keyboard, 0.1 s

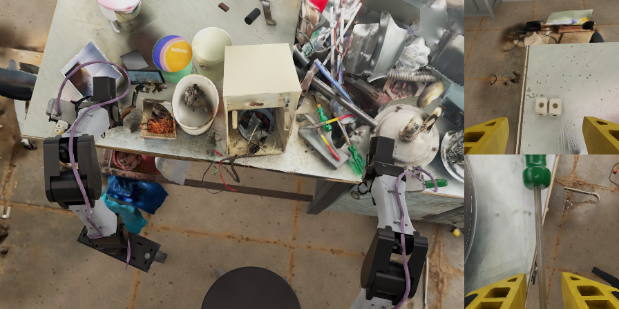R 428 1253 242, 49 87 2, 9 -3 -100, 26. L -456 1208 410, -83 56 7, 11 5 99, 54. Camera 1267, 0 97 26, 100 0 0

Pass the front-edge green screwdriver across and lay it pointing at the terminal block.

R> x1 L> w1
